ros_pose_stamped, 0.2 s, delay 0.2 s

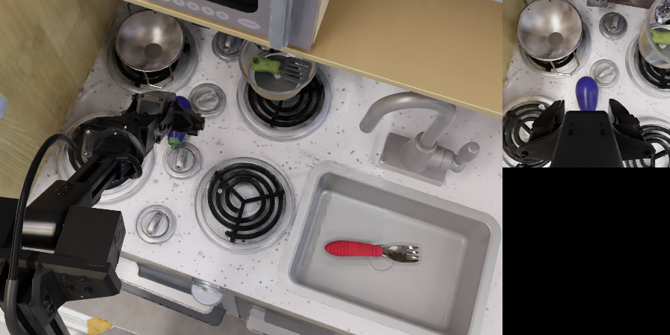R 347 63 134, 46 8 -88, 17 -99 0, 56. Camera 82 -136 888, 29 10 -95, 31 -95 0
pose: {position: {x: 0.3473, y: 0.0628, z: 0.1344}, orientation: {x: -0.967, y: -0.081, z: -0.239, w: 0.019}}
gripper: {position: 0.0556}

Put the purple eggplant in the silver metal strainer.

pose: {position: {x: 0.3500, y: 0.0605, z: 0.1275}, orientation: {x: -0.968, y: -0.077, z: -0.237, w: 0.018}}
gripper: {position: 0.0557}
